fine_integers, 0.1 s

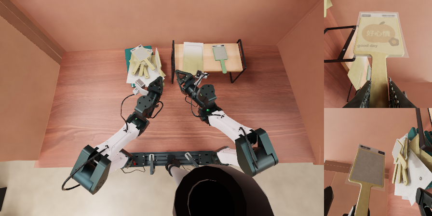R 390 -40 253, 78 62 -4, 10 -20 -98, 91. L 367 50 263, 93 -37 -6, 1 -14 99, 23. Camera 16 35 900, 31 1 -95, -2 -100 -2
39006,-4013,25265,-15844,5630,-8595,9120,36722,5007,26344,14834,8800,10016,2294

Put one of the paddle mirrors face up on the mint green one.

40122,-896,27193,-14912,6124,-5979,9120,35052,4288,26604,14356,8299,8072,0
